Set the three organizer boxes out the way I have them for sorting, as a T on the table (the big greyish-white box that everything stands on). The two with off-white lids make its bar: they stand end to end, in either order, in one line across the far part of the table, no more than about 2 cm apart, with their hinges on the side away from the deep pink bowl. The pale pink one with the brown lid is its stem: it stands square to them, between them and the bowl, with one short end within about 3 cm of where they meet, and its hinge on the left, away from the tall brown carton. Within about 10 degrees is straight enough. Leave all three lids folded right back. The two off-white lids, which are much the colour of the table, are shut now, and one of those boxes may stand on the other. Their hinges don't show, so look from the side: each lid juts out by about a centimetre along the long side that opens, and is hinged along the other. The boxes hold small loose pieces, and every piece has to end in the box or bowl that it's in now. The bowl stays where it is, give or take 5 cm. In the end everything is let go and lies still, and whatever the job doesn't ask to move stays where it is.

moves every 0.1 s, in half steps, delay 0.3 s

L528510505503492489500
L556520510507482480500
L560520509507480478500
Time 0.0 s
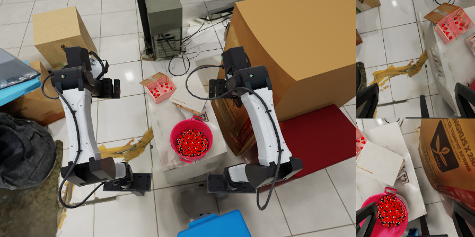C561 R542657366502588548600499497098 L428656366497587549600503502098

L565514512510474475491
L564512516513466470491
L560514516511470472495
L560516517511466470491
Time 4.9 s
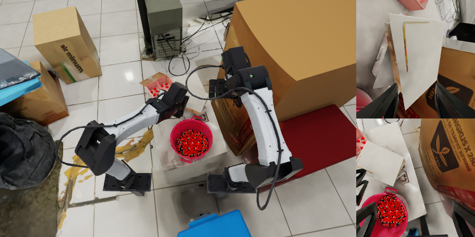C561 R542657366502588548600499497098 L502696379530573561533432565048

L506512507
L509502512
L510496516
L511496520
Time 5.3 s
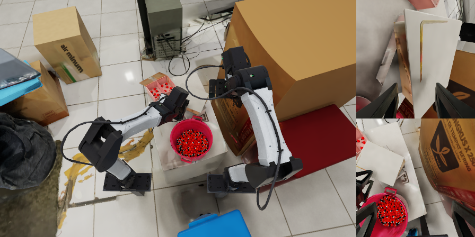C561 R542657366502588548600499497098 L502702380530573561533432565048

L512490522
L515484525
L515476527503502495500
L514476521505502495500
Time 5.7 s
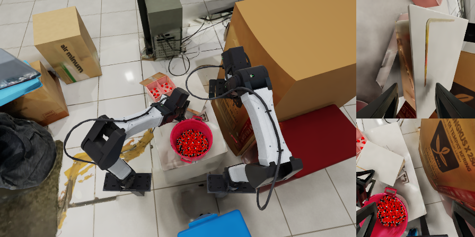C561 R542657366502588548600499497098 L503705380530574560534433566048

L510478516503502495500
L507482511
L507482511
L507482511
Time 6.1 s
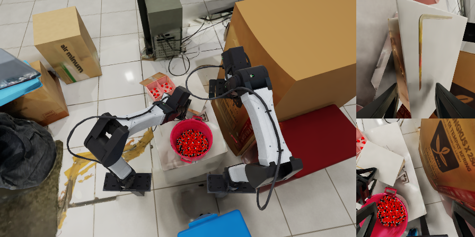C561 R542657366502588548600499497098 L505705382530574561533432566048

L507482511
L504486507
L501494504
hold
hold
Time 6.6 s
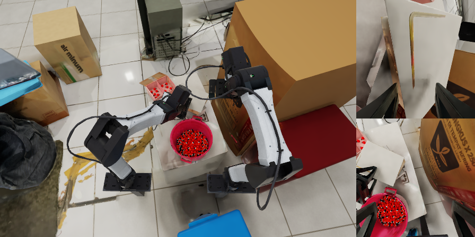C561 R542657366502588548600499497098 L506703383532572561532431565048

hold
hold
L499490502
L501478504
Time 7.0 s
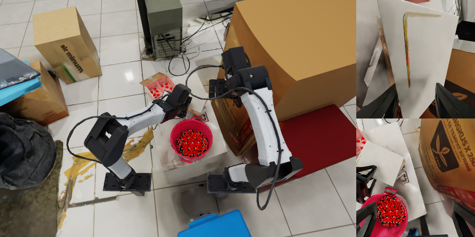C561 R542657366502588548600499497098 L506702384532572561532431565048

L502462508
L504456509
L509442518
L513434526
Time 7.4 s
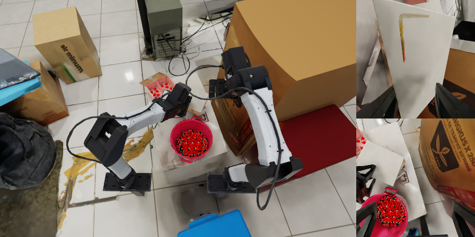C561 R542657366502588548600499497098 L506701384532573561533431565048

L517428535
L518428539
L520438544495500505500
L523448550495500505500
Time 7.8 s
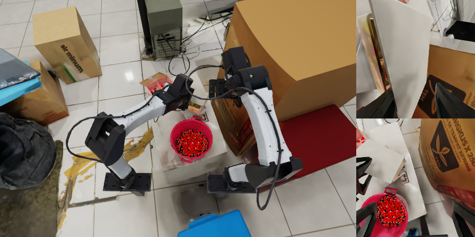C561 R542657366502588548600499497098 L509690388533571562532430564048

L526468553493502506500
L527482557493502506500
L519496543493502506500
L522506546493500506500
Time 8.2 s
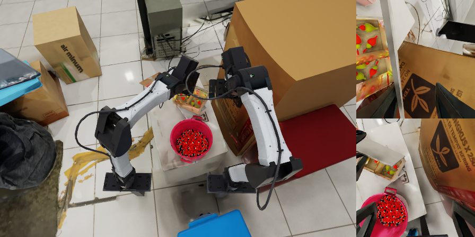C561 R542657366502588548600499497098 L514676399534570564531428562048

L526510551493500506500
L525510547
L525526549
L525538549495500503500
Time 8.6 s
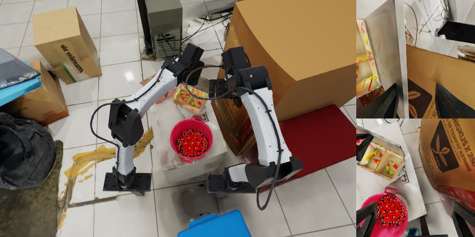C561 R542657366502588548600499497098 L519673408533571563532429563048

L532540562
L495550547491506515500
L455556526486510526500
L441544505486510526500
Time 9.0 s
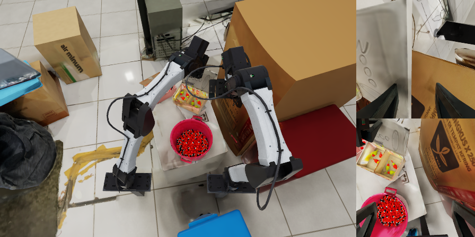C561 R542657366502588548600499497098 L524675418532571562532430564048

L429536498487510530493
L430538491486514533493
L441534486487514528500
L433538488485516531500
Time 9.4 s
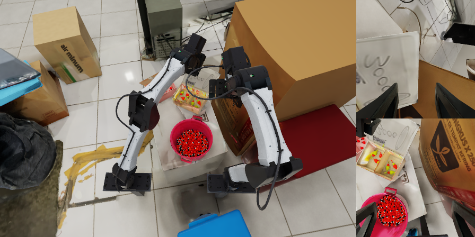C561 R542657366502588548600499497098 L518682424527577558540436566047

L427544488482516534500
L437542487483516529500
L432548486481516532493
L428554484479518532493
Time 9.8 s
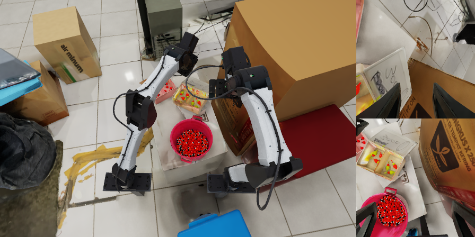C561 R542657366502588548600499497098 L508686424519583552552446567042

L438550485481516530500
L432556485479516532500
L428564484476516535500
L436556485479514530500
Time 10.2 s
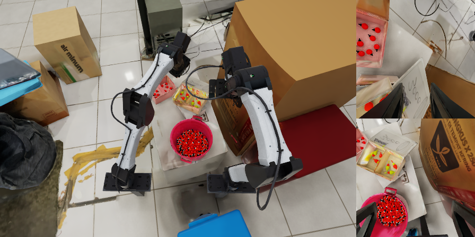C561 R542657366502588548600499497098 L497690423512589545563459566036

L431556487479514532494
L431550487481514530494
L433548488481514530500
L451540488484510525500
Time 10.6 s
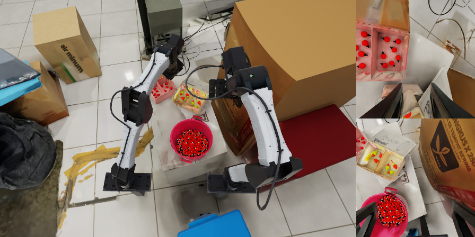C561 R542657366502588548600499497098 L488698422503594535572473564035

L458538488485508522500
L466532488487508520500
L464526489488506518500
L463526491490504517500
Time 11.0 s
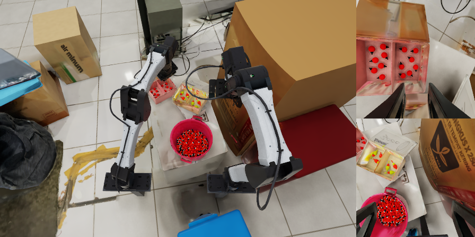C561 R542657366502588548600499497098 L480703422496596528578485561031

L467524492489504515500
L471526491489504515500
L473528491489504513500
L472526489489502513500
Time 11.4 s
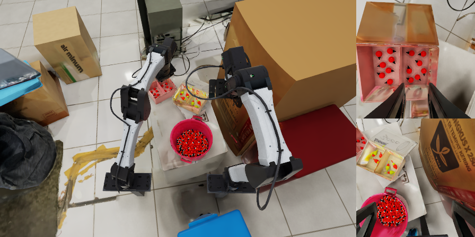C561 R542657366502588548600499497098 L476705422492596526581491559031

L473522491491502513500
L477520490491500513500
L483516490492500510500
L487514491494500510500
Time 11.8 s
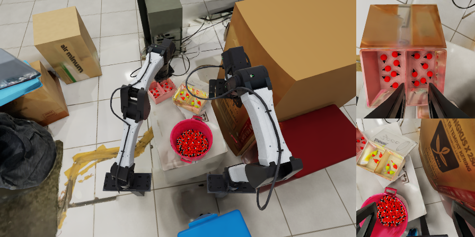C561 R542657366502588548600499497098 L474708422490597523582495557031

L490510492496498507500
L490510492496498507500
L490510492496498507500
L490510494496498507500
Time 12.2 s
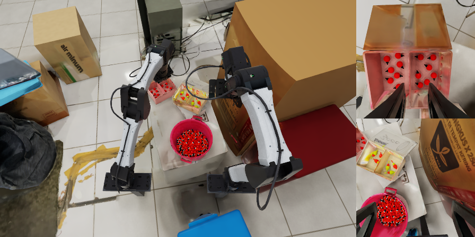C561 R542657366502588548600499497098 L473709421488597522583497556031

L495508495
L497506497
hold
hold
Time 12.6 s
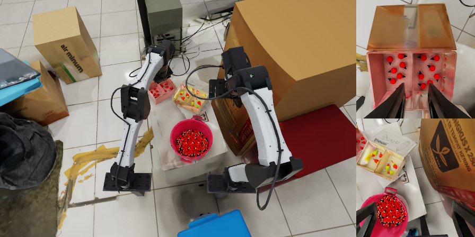C561 R542657366502588548600499497098 L471710421486597520583500556031

L502496500
hold
hold
hold
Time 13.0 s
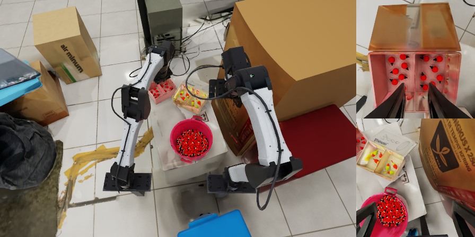C561 R542657366502588548600499497098 L471710421484597519583502556031

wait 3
L500518500
L498534500
L496546499
L500528506505502497500
L502502514511502495500
L502490516513502495494
L500486515511500495494
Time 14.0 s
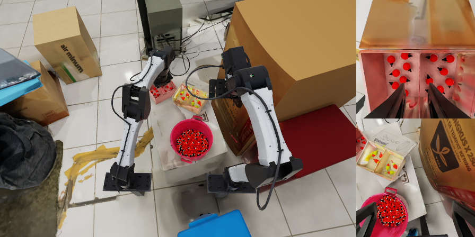C561 R542657366502588548600499497098 L470718418483597514582506556031

L499488511509500496500
L499492511509500496500
L496496507507502496500
L496496507505502497500
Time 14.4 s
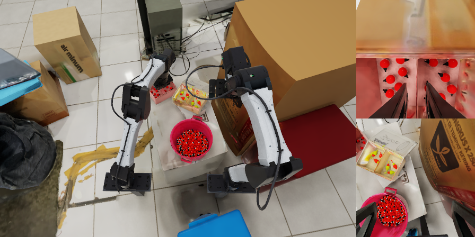C561 R542657366502588548600499497098 L471722420483597516582505556025

L496490507507502496500
L496484507507500496500
L497484505505502497500
L497478505505502497500
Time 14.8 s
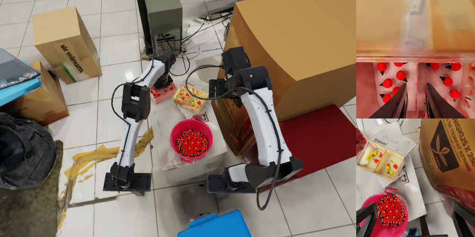C561 R542657366502588548600499497098 L470724420483597517582504557025

L497478505505502497500
L497478505505502497500
L499480502
L500484502
L504492501
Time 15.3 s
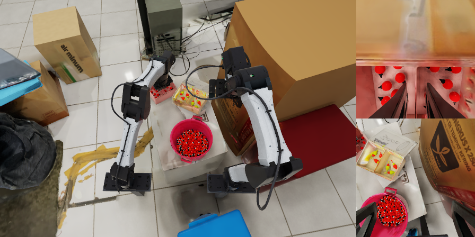C561 R542657366502588548600499497098 L470725420484597517582504557025

L504502499
L501506498
L501506498
L501506498
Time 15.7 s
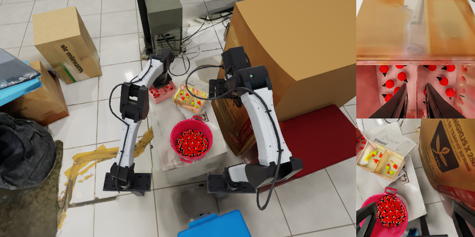C561 R542657366502588548600499497098 L470722421485597520583501556025

L500506498
L500504498
L500504498
hold
hold
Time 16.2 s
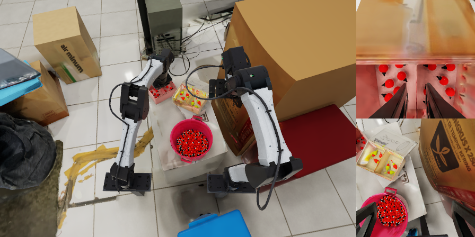C561 R542657366502588548600499497098 L470722421485597519583501556025

hold
hold
L500502500500500500475
L500502500500500500475
L500500500500500500492
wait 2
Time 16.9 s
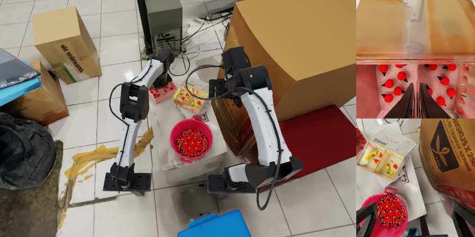C561 R542657366502588548600499497098 L470722421485597519583502556006

hold
L500480500
L500460500
L501460504
L501468506
L500488500
L500496498
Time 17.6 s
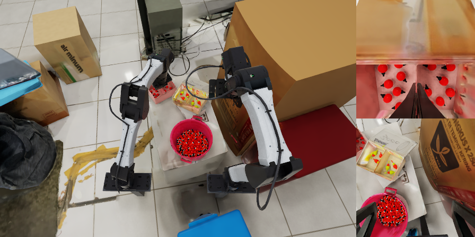C561 R542657366502588548600499497098 L470720421485597519583502556002

L500494502
L500494502
L501494504
L501498506
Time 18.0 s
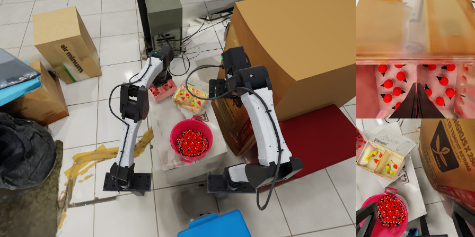C561 R542657366502588548600499497098 L470718421485597519583501556002

L501498504
hold
L500506500
L500508500
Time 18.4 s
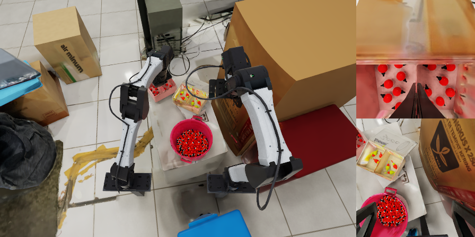C561 R542657366502588548600499497098 L470717421485597520583501556002

L500508500
L500506500
L500506500
hold
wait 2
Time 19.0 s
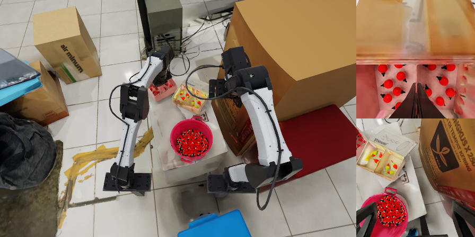C561 R542657366502588548600499497098 L470717421485597520583501556002

L480492485501514498499
L459482469502528493499
L449476445505540488499
L449446447516544481499
L470448462518538483499
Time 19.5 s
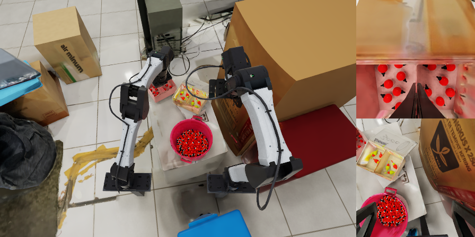C561 R542657366502588548600499497098 L469720419486597518584503554002

L504460466521530484499
L524478459521524486499
L531490434515518488499
L537482426514508490499
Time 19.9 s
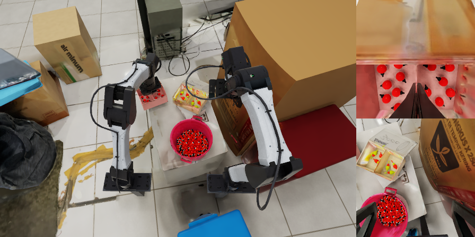C561 R542657366502588548600499497098 L459718408493598518591499540002

L541474434514500490499
L541472434514492492499
L540476430511480495499
L536480425508470500499
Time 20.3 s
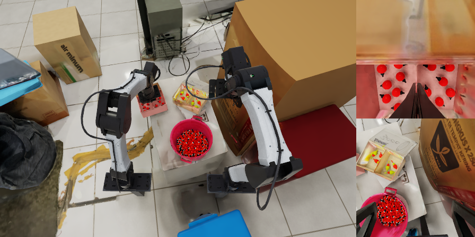C561 R542657366502588548600499497098 L461720395497598519594496534002

L530480430507466502499
L528484431505456505499
L522490432501452506499
L515492445501456506499
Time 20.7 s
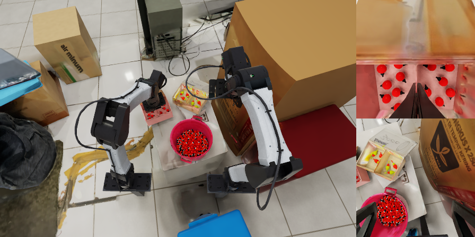C561 R542657366502588548600499497098 L468718384497598521592495538002

L510498450500458508499
L503500456502460508499
L504502460500464508499
L503504464500468508499
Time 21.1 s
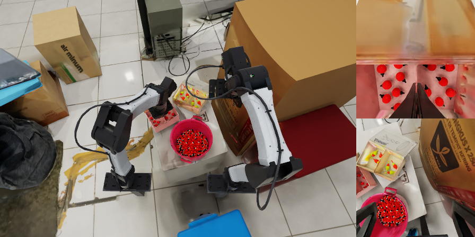C561 R542657366502588548600499497098 L474718376491598520585497553002

L496504470500476508499
L492510477500480508499
L491514482500484506499
L491518482498486507499
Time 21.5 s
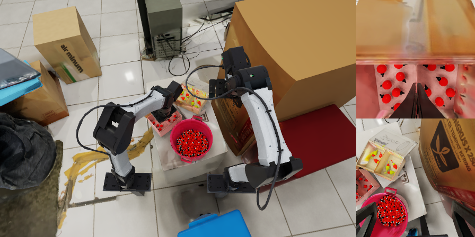C561 R542657366502588548600499497098 L477718371487597519576498565002

L493522479498488507499
L495524479498490509499
L493520481498492509499
L490514486500494506499
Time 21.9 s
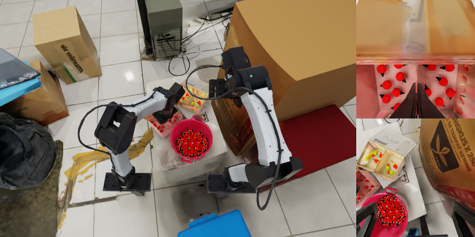C561 R542657366502588548600499497098 L478719370485597518571498570002

L489508488500496506499
L489506488500496506499
L487506489500498506499
L489506488
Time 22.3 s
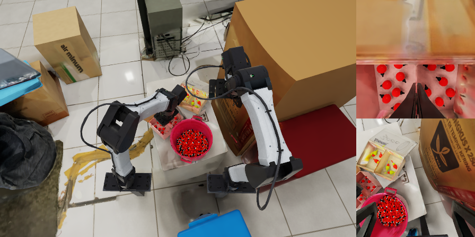C561 R542657366502588548600499497098 L479721369483597517570499572002

L489506488
L494502491
L497498495
hold
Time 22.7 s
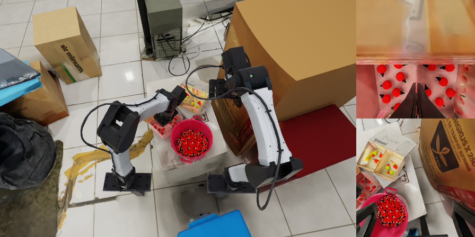C561 R542657366502588548600499497098 L478722368482597517569501572002

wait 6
L500498500500500498521
L500498500500500498521
L500498500500500498515
hold
